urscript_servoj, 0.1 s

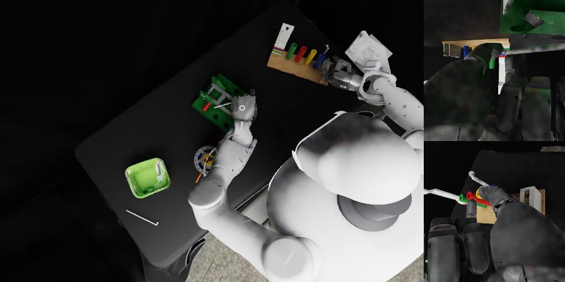R joints -25 -42 104 102 113 -31 -7, 387 -428 161, 89 -42 -19, -43 -90 0, 14, tips -40 -84 193, -38 -105 192, -22 -78 94, -2 -80 88, 17 -86 79. L joints 62 -18 -14 71 -117 -36 -23, 456 -110 81, 32 -52 -79, 85 -22 48, 10, tips -47 87 187, -48 107 188, -27 82 91, -7 83 86, 12 89 76. Camera 222 258 1208, 16 -11 -98, -59 -81 -1
servoj([-0.4335, -0.7331, 1.8202, 1.7773, 1.9782, -0.5340, -0.1241]) # right
rq_move(217) # right
set_thumb([-0.040, -0.084, 0.193]) # right
set_index([-0.038, -0.105, 0.192]) # right
set_middle([-0.022, -0.078, 0.094]) # right
set_ring([-0.002, -0.080, 0.088]) # right
set_little([0.017, -0.086, 0.079]) # right
servoj([1.0838, -0.3080, -0.2396, 1.2326, -2.0453, -0.6239, -0.3977]) # left
rq_move(228) # left
set_thumb([-0.047, 0.087, 0.187]) # left
set_index([-0.048, 0.107, 0.188]) # left
set_middle([-0.027, 0.082, 0.091]) # left
set_ring([-0.007, 0.083, 0.086]) # left
set_little([0.012, 0.089, 0.076]) # left

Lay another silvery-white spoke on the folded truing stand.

rq_move(211) # right
set_thumb([-0.040, -0.085, 0.193]) # right
set_index([-0.038, -0.104, 0.192]) # right
servoj([1.0719, -0.3061, -0.2305, 1.2261, -2.0551, -0.6221, -0.3980]) # left
rq_move(255) # left
